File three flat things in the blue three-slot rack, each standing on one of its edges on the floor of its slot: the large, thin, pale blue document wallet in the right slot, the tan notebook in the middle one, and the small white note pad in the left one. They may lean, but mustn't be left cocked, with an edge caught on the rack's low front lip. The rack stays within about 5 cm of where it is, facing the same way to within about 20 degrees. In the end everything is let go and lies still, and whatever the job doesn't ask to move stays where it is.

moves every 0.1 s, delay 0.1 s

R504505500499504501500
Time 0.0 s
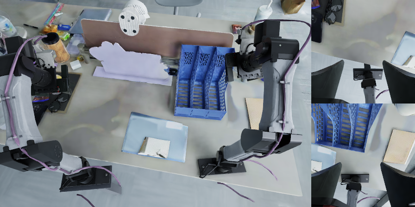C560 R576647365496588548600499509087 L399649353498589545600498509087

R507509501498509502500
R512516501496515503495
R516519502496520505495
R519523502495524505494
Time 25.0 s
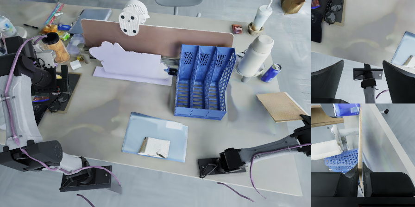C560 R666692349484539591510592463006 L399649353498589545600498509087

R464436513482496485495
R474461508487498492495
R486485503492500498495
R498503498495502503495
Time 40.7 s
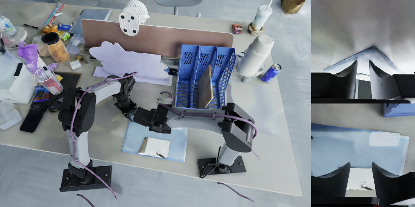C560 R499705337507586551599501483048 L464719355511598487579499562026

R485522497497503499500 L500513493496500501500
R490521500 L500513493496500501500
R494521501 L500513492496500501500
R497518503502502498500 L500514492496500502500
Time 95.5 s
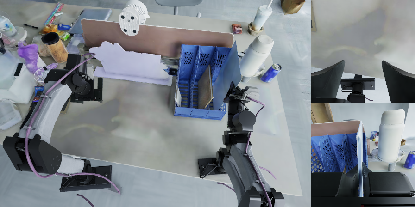C560 R578657371513470595599508489004 L422676359499592540600500503083

R499506500
R499506500
R499506500
R499505500
R499505500
R499506500
R499505500
R499505500
R499505500
R499505500
R499505500
R499505501
R499504501499499501514
R499503500499499500513
R500501500500500500521
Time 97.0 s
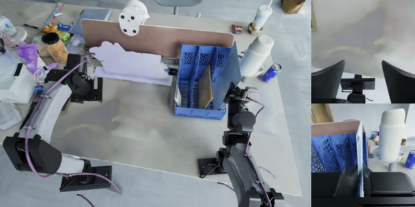C560 R578658371512471595599509490011 L422676359499592540600500503083

R501494500502501499512
R502490498502501498507
R502488496502501498500
R501480491502501498500
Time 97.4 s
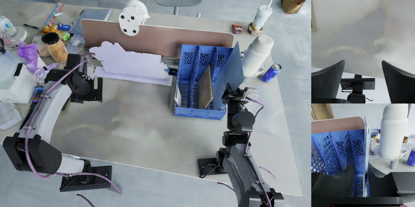C560 R577660371512473596599510491027 L422676359499592540600500503083

R501470487504501498500
R501453480507502497500
R501439475509502497500
R501434470509502497500
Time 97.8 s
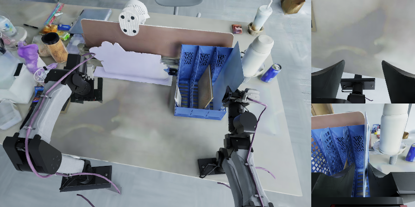C560 R577659367511479597599510491027 L422676359499592540600500503083

R502434468509502497500
R501435466509501497500
R500437465509501497500
R498442468508500497500
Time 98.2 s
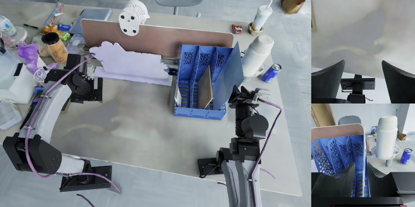C560 R578646358513477597599510489027 L422676359499592540600500503083

R497448471508500497500
R496458477507500497500
R496465481506499497500
R498472486506500497500
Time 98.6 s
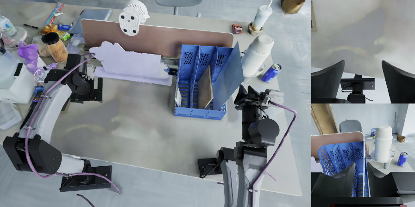C560 R578636351513476596599510489027 L422676359499592540600500503083

R497476489506500497500
R496479491505499497500
R497479491505500497500
R498479491506500496500
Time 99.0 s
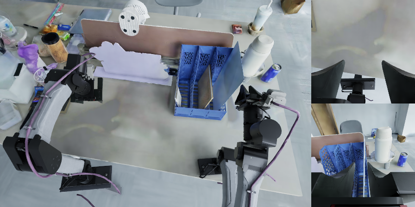C560 R578635350512476596599511490027 L422676359499592540600500503083

R499479491506501496500
R499479491506501496500
R498479491506501497500
R499479491506501497500
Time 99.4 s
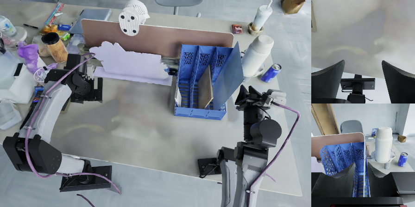C560 R578635350512476596599511491027 L422676359499592540600500503083

R499479491506502496500
R499479491505502496500
R500479491505502496500
R503479491505503496500
R503479491505503496500
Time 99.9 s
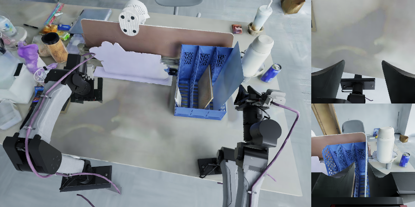C560 R577635350510476596599511492027 L422676359499592540600500503083

R502479491505503496500
R500479492505502496500
R501480492505502496500
R501480492505502496500
R500480492505502496500
R501480492505502496500
R501480492505502496500
R500480492505502496500
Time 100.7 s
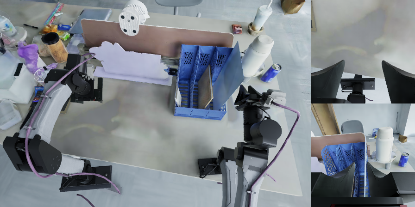C560 R577635350511475596599511491027 L422676359499592540600500503083

R500480492505502496500
R501480492505502496500
R502480492505503496500
R501480492505502496500
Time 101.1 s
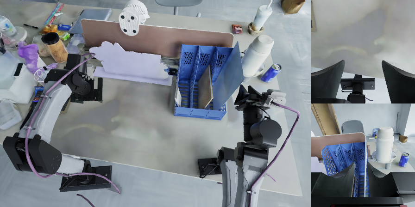C560 R577635350511475596599511492027 L422676359499592540600500503083

R502480492505503496500
R501480492505502496500
R502480492505503496500
R501480492505502496500
